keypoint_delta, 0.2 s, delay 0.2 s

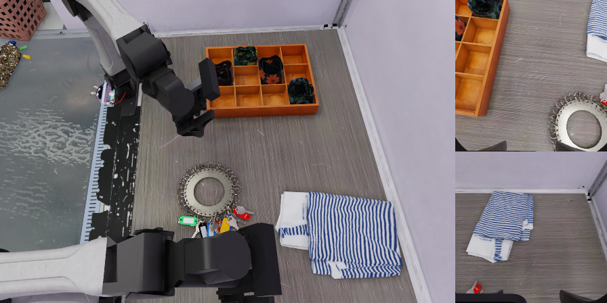R 44 605 59, 75 66 4, 5 0 -100, 73. L -80 677 422, 58 81 9, 16 -1 -99, 62. Camera 832, 0 89 45, 100 0 0

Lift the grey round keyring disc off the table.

L490537456493509518487503507
